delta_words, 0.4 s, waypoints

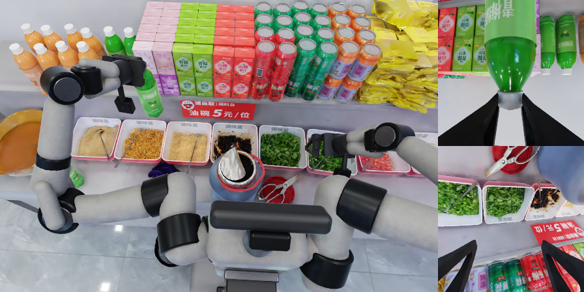R 324 721 395, -25 89 37, -97 -24 -8, 88. L -220 518 545, 18 54 82, -98 2 20, 28. Camera 1042, 0 87 49, 100 0 0

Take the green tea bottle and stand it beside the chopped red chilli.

R left 105 up 105 away 32 tipaway 22 ccw 20 tipleft 2 open 2 L right 155 up 28 near 24 tipaway 2 cw 22 close 28
